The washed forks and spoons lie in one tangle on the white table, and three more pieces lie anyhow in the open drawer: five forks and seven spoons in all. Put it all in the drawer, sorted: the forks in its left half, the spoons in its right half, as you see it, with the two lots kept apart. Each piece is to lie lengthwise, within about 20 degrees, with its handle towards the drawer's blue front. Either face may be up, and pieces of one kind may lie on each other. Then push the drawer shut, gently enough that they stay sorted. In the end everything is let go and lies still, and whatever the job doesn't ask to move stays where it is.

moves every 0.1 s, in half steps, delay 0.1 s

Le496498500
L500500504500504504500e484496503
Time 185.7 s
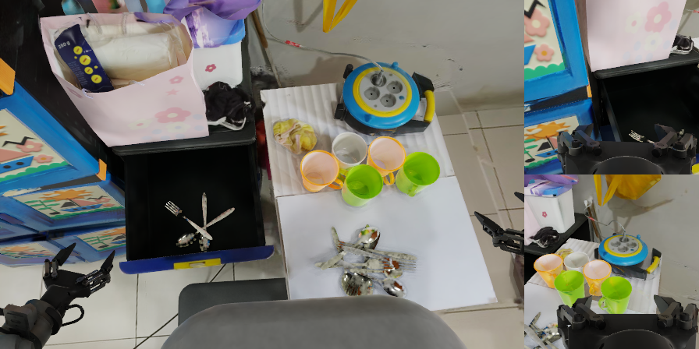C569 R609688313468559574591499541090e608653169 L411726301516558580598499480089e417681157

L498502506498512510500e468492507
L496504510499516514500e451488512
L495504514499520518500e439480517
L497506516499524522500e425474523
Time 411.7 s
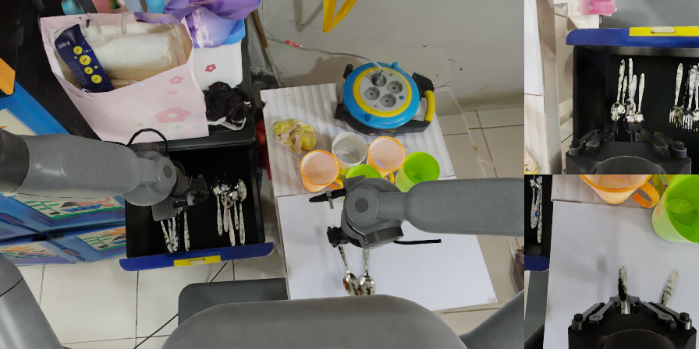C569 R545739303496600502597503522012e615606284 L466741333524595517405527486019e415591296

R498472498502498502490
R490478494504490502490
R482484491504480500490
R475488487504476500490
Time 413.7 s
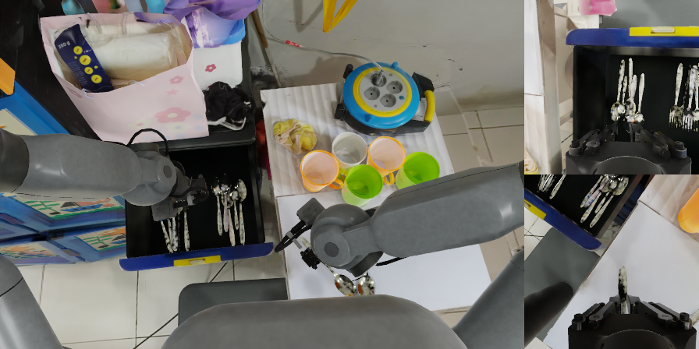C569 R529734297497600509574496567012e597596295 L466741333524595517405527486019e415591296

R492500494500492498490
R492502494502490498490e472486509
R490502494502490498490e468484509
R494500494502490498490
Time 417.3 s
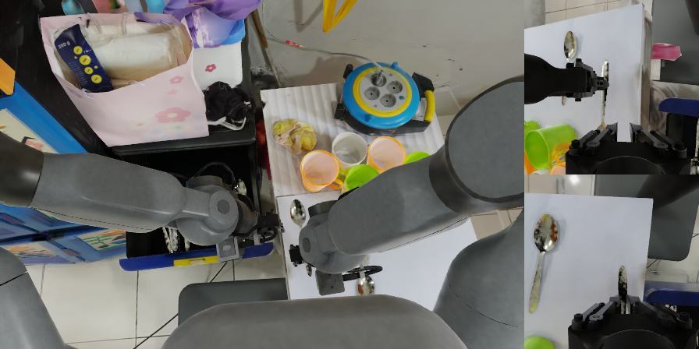C569 R524735296498599510402500482012e558572291 L511727307546588507412547488019e410604300

hold
L526506501500500500512
L546512500500500500512
L548512502500502498508
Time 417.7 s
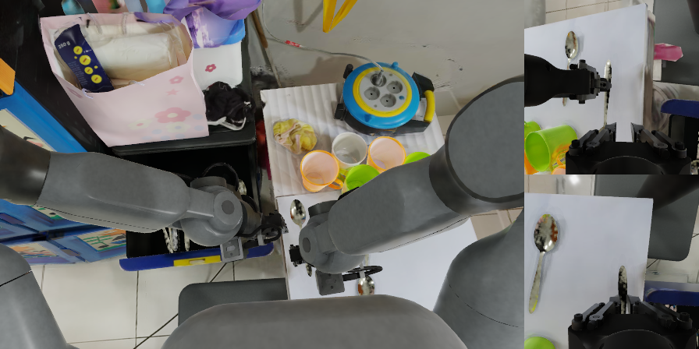C569 R524735296498599510402500482012e558572291 L516728306546588507412547488029e412606302

L536510504e521530519
L526514507e513536517
L520516503
L514516503
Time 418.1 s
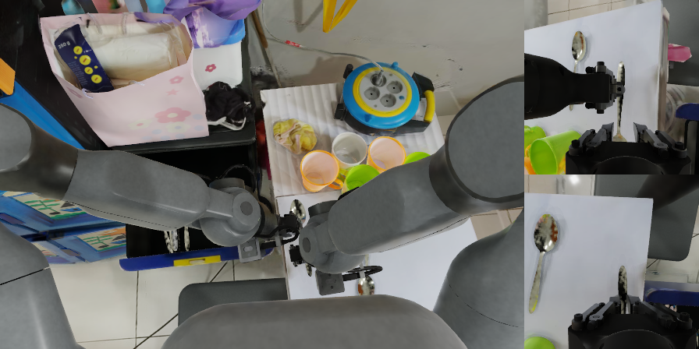C569 R524735296498599510402500482012e558572291 L522731307547588507413547489030e417611306

L512512505
L510510506e498530508
L510510504e492534506
L510508502
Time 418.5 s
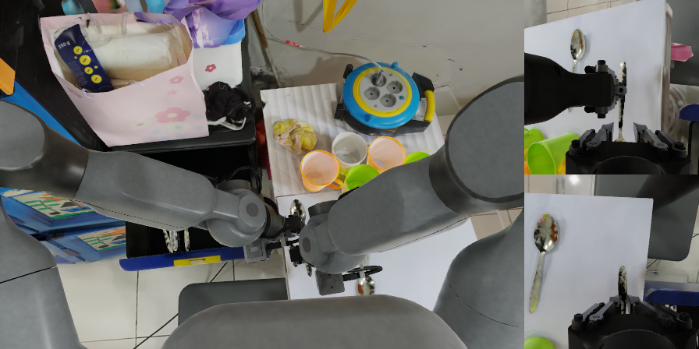C569 R524735296498599510402500482012e558572291 L524734307547588507413547489030e418615307

L508508506
L506508506
L504504504e496520504
L502502502e494518502
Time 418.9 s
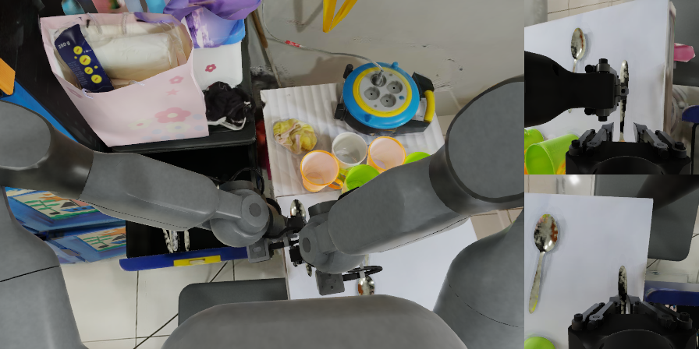C569 R524735296498599510402500482012e558572291 L524735307547588507412547489030e418617308

hold
hold
hold
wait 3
L500500502500500500469
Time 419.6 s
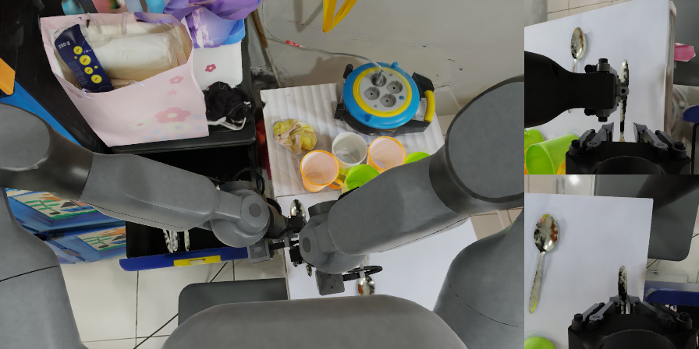C569 R524735296498599510402500482012e558572291 L525735307547588507413547489030e417619308

L500500500500500500469
L500500500500500500480
L500500498500500502493
L500500498500500502493
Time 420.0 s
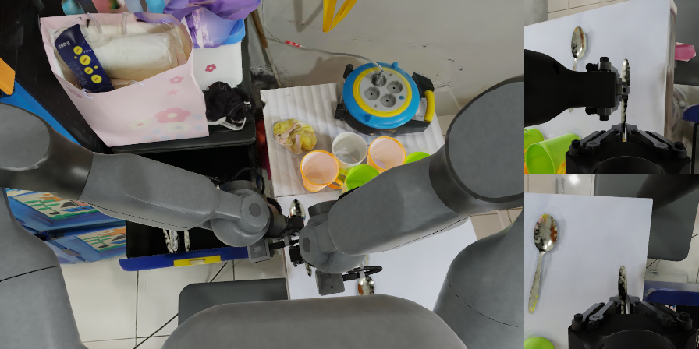C569 R524735296498599510402500482012e558572291 L525735308547588507413547489007e417619308

L500500498500500500493
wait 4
R500500498500500500514
R500500498500500500513
R500500498500500500511
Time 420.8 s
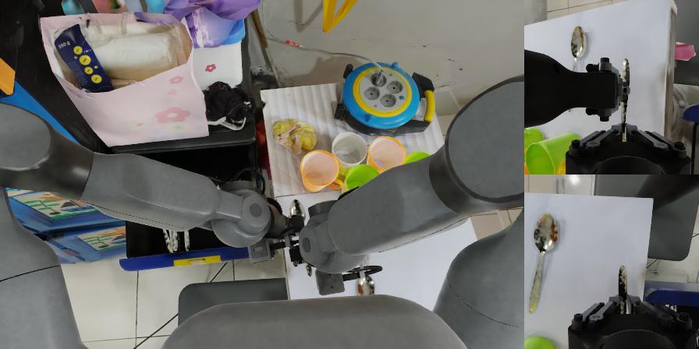C569 R524734296498599510402500482021e558572291 L525735307547588507413547489007e417619308

hold
hold
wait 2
R500488498
R500476498
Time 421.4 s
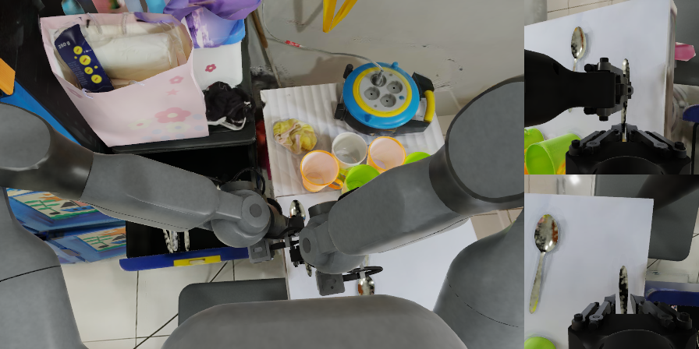C569 R525733295498600510402500482024e562572290 L525735307547588507413547489007e417619308

R498470500e567498483
R496468502e583504486 Le490518500
R488476499 Le488522501
R504490504500508504500 L490500498
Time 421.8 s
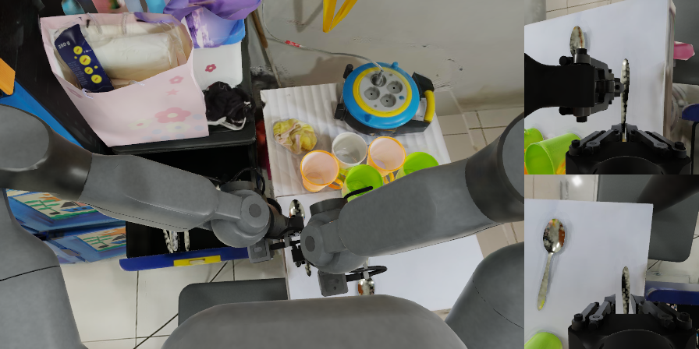C569 R525728295498599510401500483024e571572288 L524735308547588507413547489007e415620308

R520500507500516504500e552514496 L480500497
R528502509500520504500e558518495 L472500495
R524504505498518504500 L474500495
R524504505498518502500 L474500501
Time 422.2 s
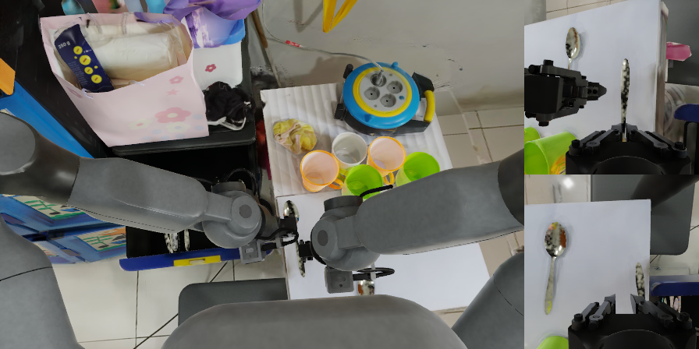C569 R530729296498599510400498495024e578573286 L519735307547588507413547489007e411620306

R526502509498520502500 L474502503
R529502511498522504500 L472504505500500502493
R525502511500520504500 L474504505
R525502511500520502500 L476504511500500502493
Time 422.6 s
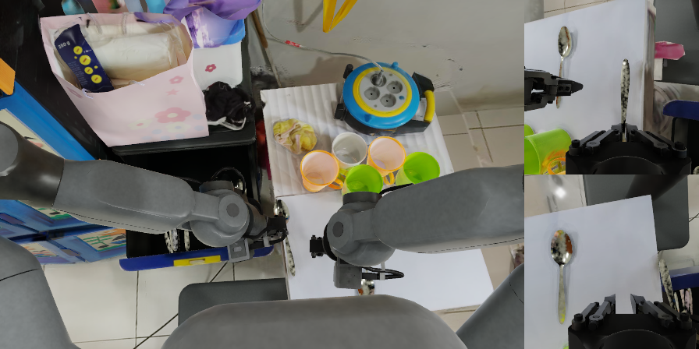C569 R535730297497600509400496509024e584574284 L514735308546589507412546489007e407619304

R526504509498520502500 L479504515500498504493
R529504513498520502500 L479504521
R525502511500518504500 L479506519e484504493
R525502511500518504500 L479508523500498502493
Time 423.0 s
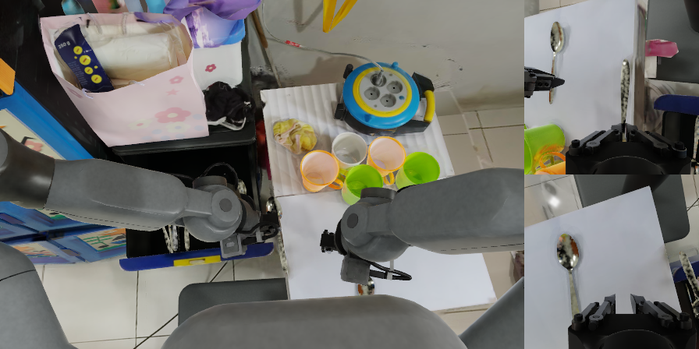C569 R540730298497600508402495521024e589575282 L510736311545589508412545489007e405619303

R529502511498520502500 L481508523498498504493
R529502511498522502500 L479508527
R527502511500520502500 L481506525500498504493
R523502511500516502500 L481508525
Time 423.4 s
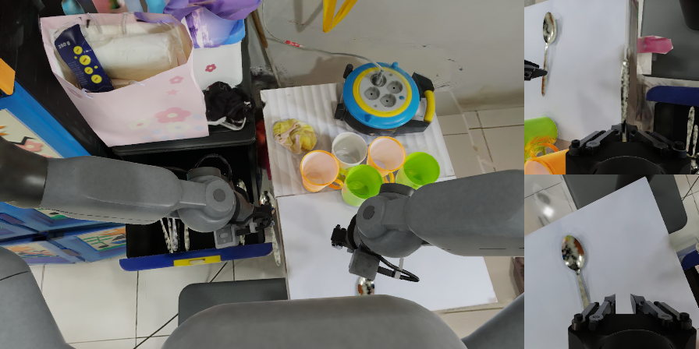C569 R546731299497600507406494534024e594576279 L506738315543590507411543487007e403619302

R521502511500516502500 L483506525502498504493
R520502509500516502500e533514484 L479508527
R522502509500516502500e535516482 L481508527500498504493
R520502509500516502500 L479508529500498504493
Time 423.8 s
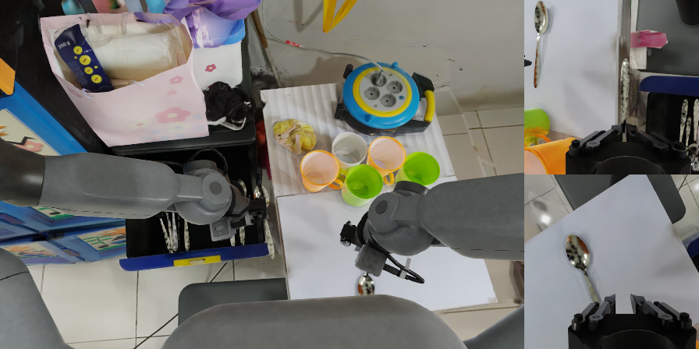C569 R550732301496600507411493545024e599578276 L503739320540591508410541487007e402618302

R514502509500510502500 L487504519
R510502508500508502500 L487504517500500504493
R512500507500508502500 L483506521
R514500507500510500500 L481508529502498504493
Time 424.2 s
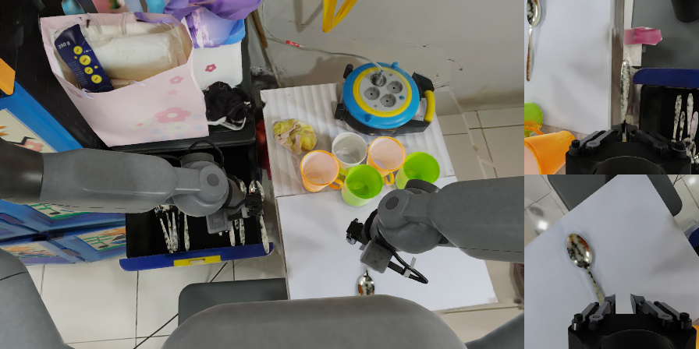C569 R553732301496600507414493550024e602579274 L500740323539592507409539487007e402618301

R516502507500512500500e529518485 L479508529
R516502507500510502500e535522482 L481508527500498504493
R512502509500510504500 L479508527
R514500509500510502500 L481506525500498504493
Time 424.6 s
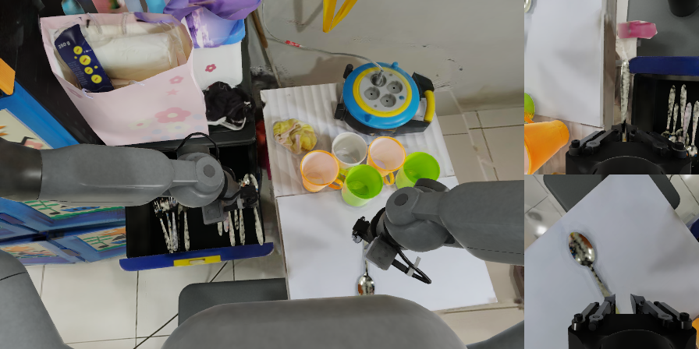C569 R556733302496600507417492556024e606581271 L497742327537593508408537487007e402618301

R512500505498510500500 L485506521
R510500506498508500500e525518487 L487504521500498504493
R510502508500506500500e529522485 L487506519
R504500510502508502500 L487506519
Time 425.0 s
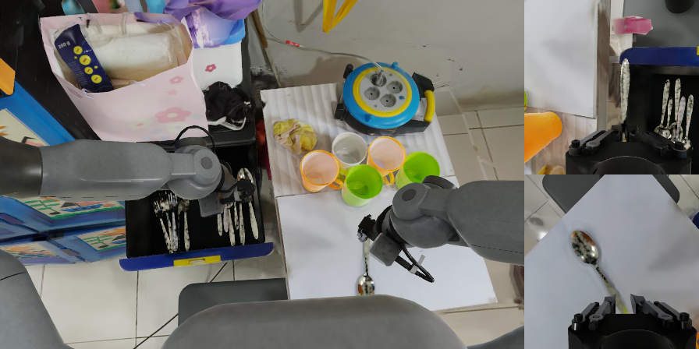C569 R558733303496600506421493561024e610583269 L494743331534594508408535486007e402618301

R506500508502506502500 L487506517502500502493
R508500506500506502500 L489504515
R508500506 L491504512500498502493
R508500506500504500500e523520485 L491504512
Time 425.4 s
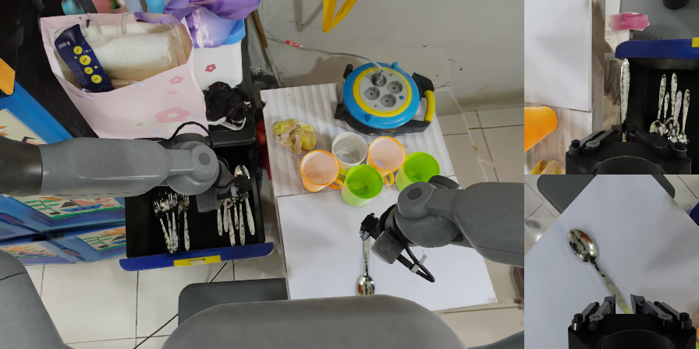C569 R560733303496600506423493564024e613586267 L492743334533594509407534486007e402618301

R508500504500506500500e527524485 L490504510
R500500508 L492504508500500502493
R502500508 L492504510
R506500506500504500500 L492504510
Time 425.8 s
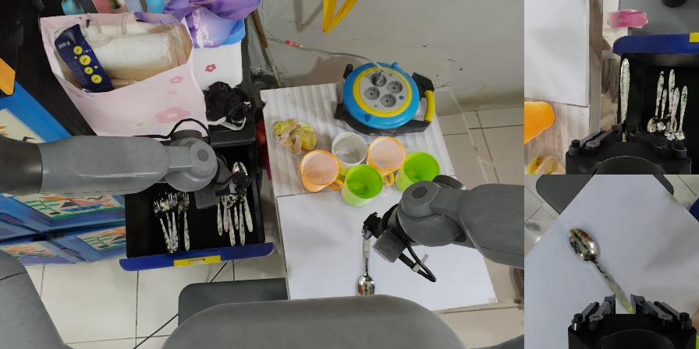C569 R560733303495600506425493566024e616588265 L490744335533594509407534486007e402618301

R506500504e521518485 L492506508500498502493
R508500504500504500500e525522483 L492504508
R500500508 L492504508
R504500508502504502500 L492504510500500502493
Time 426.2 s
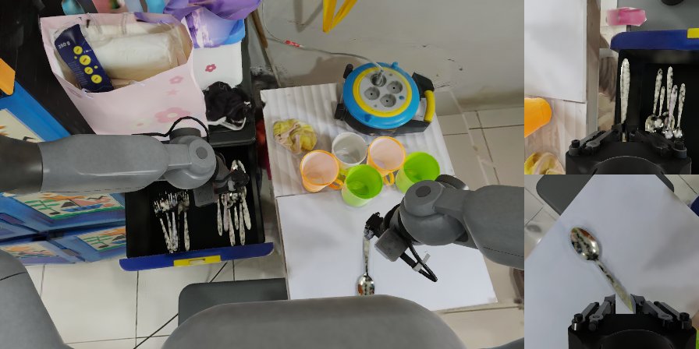C569 R561733303495600505426493567024e618590264 L489744337532594509407533485007e402618301

R506500506 L492504510
R506500506500504500500 L492504508
R506500506e519522487 L492504506500500502493
R504500506498550502500e539548476 L496504504
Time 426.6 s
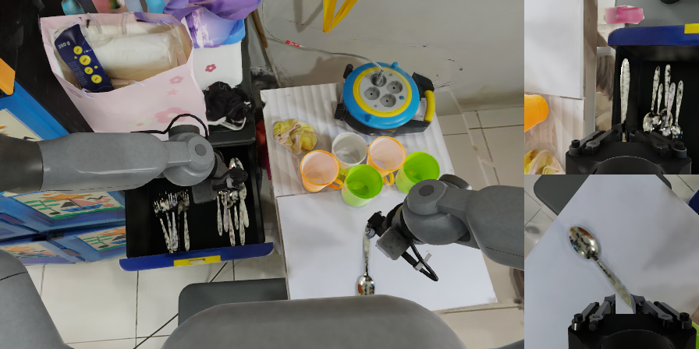C569 R563734303496600505428494569024e621593262 L488745338531594509407533485007e402618301

R496498508498596508500 L498502504
R490498502496606510500
R488498503496606510500
R486500503496604510500
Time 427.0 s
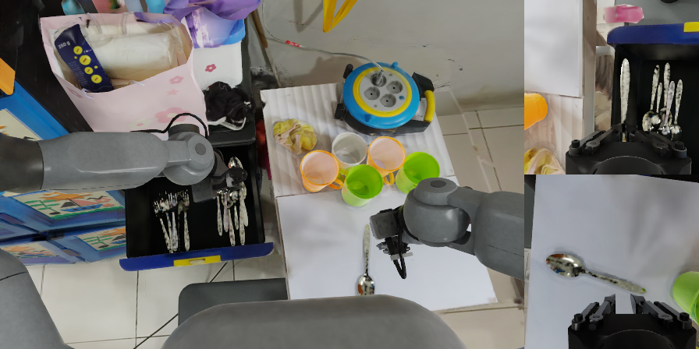C569 R563733304495600505497494600024e626600259 L488745338531595510407532485007e402618301

R498500502496604506500e440414545
R516500499494616500500e438420543
R520502499492632500500e461452528
R522502497490646500500e465464526
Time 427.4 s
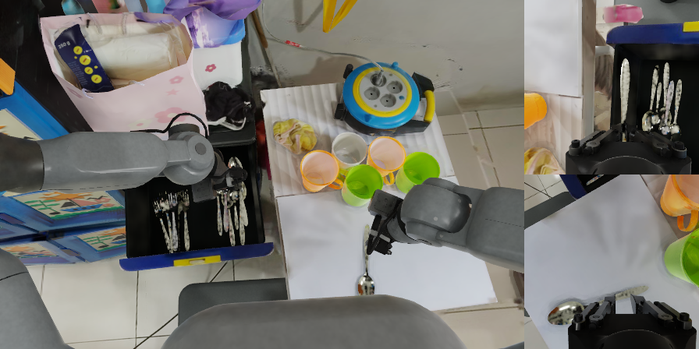C569 R560733305491599507553499585024e621594262 L488745339531595510406532485007e402618301

R524502493486656501500e467468524
R528502491484664501500e475476519
R532504491484670501500e492494508
R532504489486624499500e498500504
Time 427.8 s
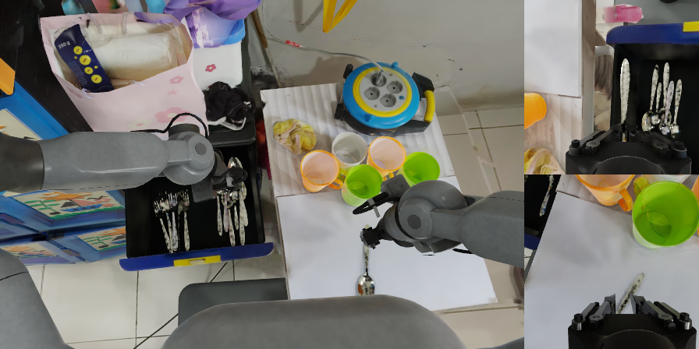C569 R560733305491599509597506524024e618591265 L488745339531595509406532485007e402618301

R525502483488574497500
R510500496496520496500
R502500504
R502500506
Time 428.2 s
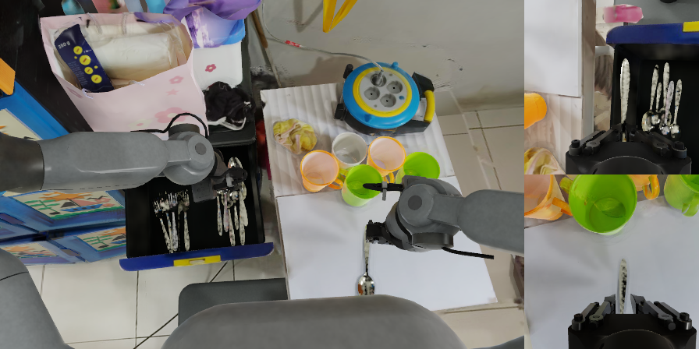C569 R562734303495600505600505492024e617590265 L488745339531595509406532485007e402618301

R502500504
R502498504
R502498504
R502498504
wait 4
L498514504e506508506
L497552516498500502493e521530517
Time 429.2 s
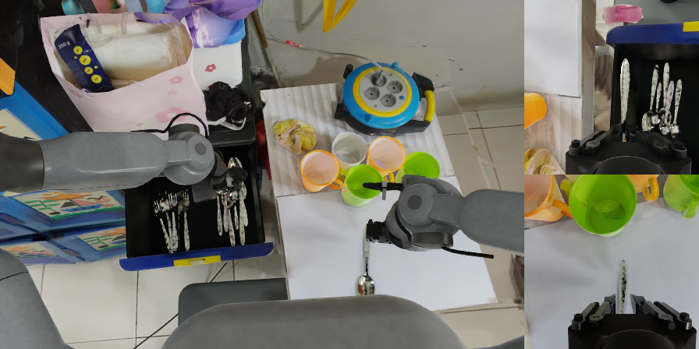C569 R563733303496600505600505492024e617590265 L488745339531595510406532485007e404621303

L489600527494500504493e539560530
L483642531494502506493e554586536
L479668529494504508493e564604533
L481678515494508508493e569616525
